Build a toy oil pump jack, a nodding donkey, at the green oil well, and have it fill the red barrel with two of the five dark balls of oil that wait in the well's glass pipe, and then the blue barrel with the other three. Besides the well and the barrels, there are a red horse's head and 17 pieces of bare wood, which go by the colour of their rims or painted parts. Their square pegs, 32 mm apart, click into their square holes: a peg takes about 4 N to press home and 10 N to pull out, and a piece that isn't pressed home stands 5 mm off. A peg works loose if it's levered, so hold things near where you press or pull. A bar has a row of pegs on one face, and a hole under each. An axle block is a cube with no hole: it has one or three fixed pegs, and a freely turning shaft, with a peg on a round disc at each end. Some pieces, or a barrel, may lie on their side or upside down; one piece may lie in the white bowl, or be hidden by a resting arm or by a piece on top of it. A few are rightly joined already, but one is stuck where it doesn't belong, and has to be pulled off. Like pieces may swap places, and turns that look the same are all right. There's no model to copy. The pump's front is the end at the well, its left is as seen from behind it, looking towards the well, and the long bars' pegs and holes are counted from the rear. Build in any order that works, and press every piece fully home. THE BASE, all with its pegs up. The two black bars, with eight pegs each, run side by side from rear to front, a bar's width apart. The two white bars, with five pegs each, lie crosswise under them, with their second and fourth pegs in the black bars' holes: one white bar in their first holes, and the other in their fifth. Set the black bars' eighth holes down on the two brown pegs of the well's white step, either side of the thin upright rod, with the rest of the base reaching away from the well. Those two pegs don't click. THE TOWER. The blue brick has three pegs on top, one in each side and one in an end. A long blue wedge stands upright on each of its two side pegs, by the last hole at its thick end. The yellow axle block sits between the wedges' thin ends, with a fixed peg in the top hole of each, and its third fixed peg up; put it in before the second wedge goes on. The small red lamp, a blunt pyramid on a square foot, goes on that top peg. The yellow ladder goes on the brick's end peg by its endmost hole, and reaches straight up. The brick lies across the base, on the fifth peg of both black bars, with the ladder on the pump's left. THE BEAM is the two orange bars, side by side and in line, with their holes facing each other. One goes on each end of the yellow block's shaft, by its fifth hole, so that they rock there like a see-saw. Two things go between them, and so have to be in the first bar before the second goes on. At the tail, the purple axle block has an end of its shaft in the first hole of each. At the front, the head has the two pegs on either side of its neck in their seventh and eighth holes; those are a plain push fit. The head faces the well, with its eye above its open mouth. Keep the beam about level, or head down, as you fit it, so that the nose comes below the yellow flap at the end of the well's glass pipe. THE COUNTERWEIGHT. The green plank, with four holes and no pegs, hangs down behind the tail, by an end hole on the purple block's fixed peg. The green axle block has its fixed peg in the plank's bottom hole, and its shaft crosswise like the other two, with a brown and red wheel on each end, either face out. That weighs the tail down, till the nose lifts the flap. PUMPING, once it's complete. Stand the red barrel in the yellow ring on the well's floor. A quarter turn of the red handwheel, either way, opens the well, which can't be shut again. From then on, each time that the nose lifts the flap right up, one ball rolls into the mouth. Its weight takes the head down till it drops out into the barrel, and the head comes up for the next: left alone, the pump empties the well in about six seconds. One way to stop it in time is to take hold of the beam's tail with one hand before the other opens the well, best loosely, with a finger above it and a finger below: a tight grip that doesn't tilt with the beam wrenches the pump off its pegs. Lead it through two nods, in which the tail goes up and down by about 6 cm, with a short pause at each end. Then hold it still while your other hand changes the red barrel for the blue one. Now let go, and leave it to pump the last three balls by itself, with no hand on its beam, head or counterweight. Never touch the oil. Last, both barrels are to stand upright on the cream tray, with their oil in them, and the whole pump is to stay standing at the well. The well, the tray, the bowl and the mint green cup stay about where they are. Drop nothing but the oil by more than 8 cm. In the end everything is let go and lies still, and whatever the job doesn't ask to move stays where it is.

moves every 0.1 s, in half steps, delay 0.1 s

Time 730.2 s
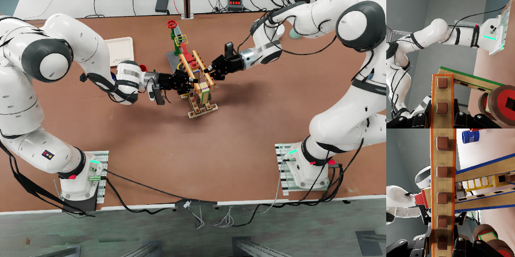C567 R510701402408503462510598482032e621604372 L503698386598491485506598481032e395603347

R551496517500498500490
R551496513
R550494509
R546494505
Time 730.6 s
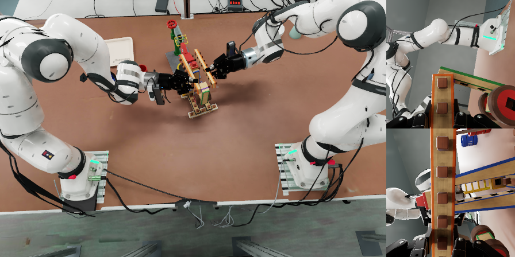C567 R512701404407504463511598483032e621604372 L503698386598491485506598481032e395603347

R542492502
R540494500
R538494500
R538494500
R538494500
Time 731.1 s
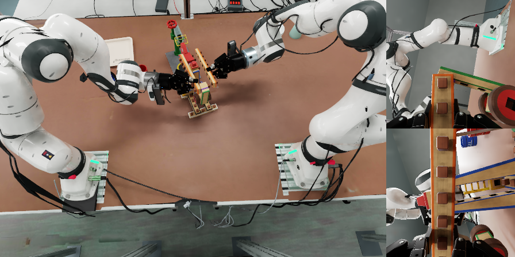C567 R513701404407504463511598484032e622604372 L503698386598491485506598481032e395603347

R534494502
R524496503
R510498501
hold
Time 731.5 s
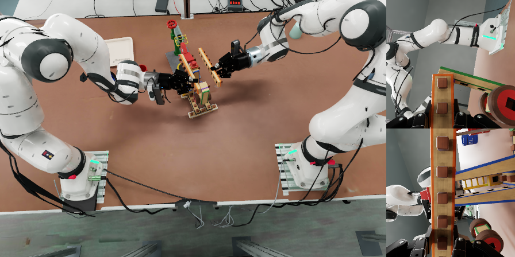C567 R518700405408503462510598483032e624604372 L503698387598491485506598481032e395603347

R494500496
R492500496
R492500496
R494500498
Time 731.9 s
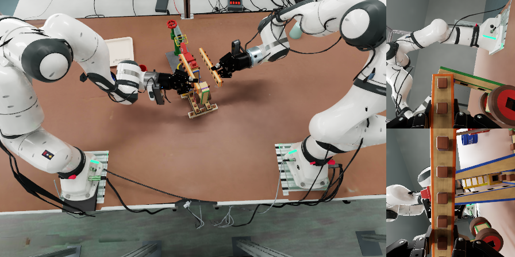C567 R518700405408503461510598482032e624604372 L503698387599491485506598481032e395603347

R494500498
hold
hold
R500502504
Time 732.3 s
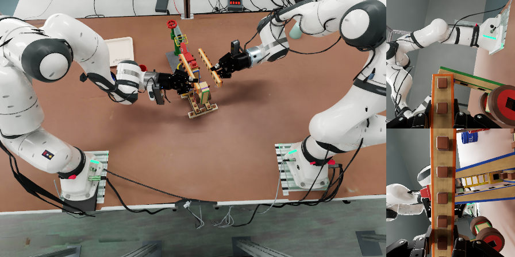C567 R518700404408503461510598482032e623604372 L503698387599491485506598481032e395603347

R500502504
R500502504
R500502504
R500502504
R500502504
R500502504
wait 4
R500490504
R500480506
R498456508
R495436512500500504490
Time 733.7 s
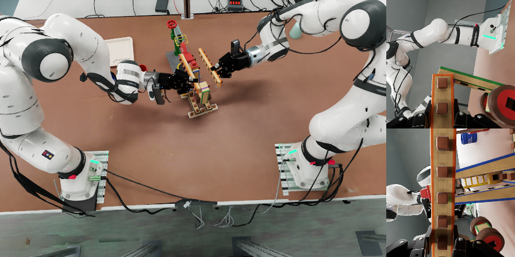C567 R518700404408504461511598483032e623603371 L503698387599491485506598481032e395603347

R493428510
R494428508498500506490
R496448506498500506490
R498466504498502506490
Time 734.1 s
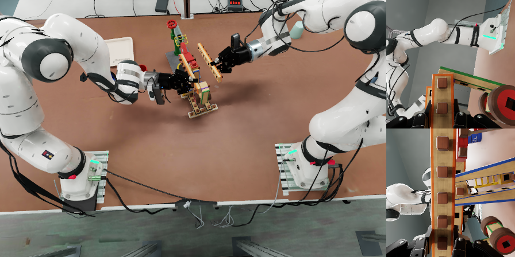C567 R517692405409505460512598484032e623600367 L503698387599491485506598481032e395603347

R500480504496502508490
R500486502496502508490
R500488502496502508490
R500488502496502508490
